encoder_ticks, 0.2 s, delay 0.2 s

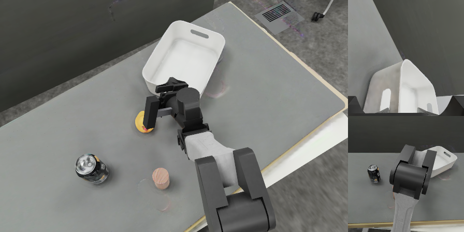R joints -41 110 53 38 -18 -72, 404 -336 86, 88 -35 -31, 11 -49 87, 48. Camera 149 -1 759, 25 -34 -91, -81 -58 -1
1579,3304,2652,2483,1839,1230,48

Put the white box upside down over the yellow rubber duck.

1576,3273,2712,2381,1837,1234,24
